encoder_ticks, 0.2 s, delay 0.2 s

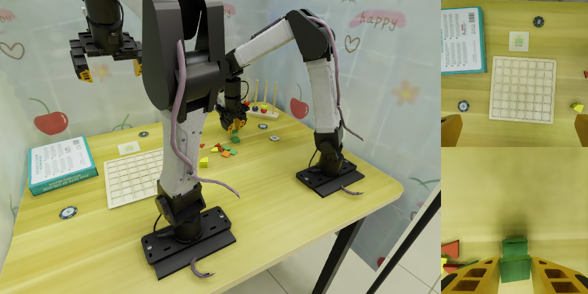R joints 28 110 77 -59 5 29, 308 -78 48, 2 -7 -100, -1 -100 7, 24. L joints 14 77 99 -84 5 12, 274 281 312, 47 2 -88, 2 -100 -2, 94. Camera -331 327 474, 73 -40 -56, -48 -88 0
2369,3298,2926,1379,2101,2379,24,2206,2927,3170,1091,2110,2182,94

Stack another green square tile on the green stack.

2369,3329,2917,1381,2099,2374,19,2206,2927,3170,1091,2110,2182,94
